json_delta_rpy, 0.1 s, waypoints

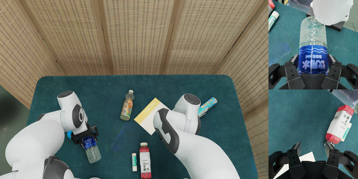R 285 -126 152, -24 18 -95, -51 81 28, 54. L 236 288 129, -46 -21 -87, -45 89 2, 61. Camera 38 29 1158, 46 3 -89, 5 -100 -1

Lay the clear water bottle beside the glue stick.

{"right": {"rotation": {"roll": -0.3, "pitch": 0.2, "yaw": -0.4}, "grip": 0.64}, "left": {"position": {"x": -10.6, "y": -30.4, "z": 0.2}, "rotation": {"roll": 0.0, "pitch": -1.2, "yaw": -2.9}, "grip": 0.25}}
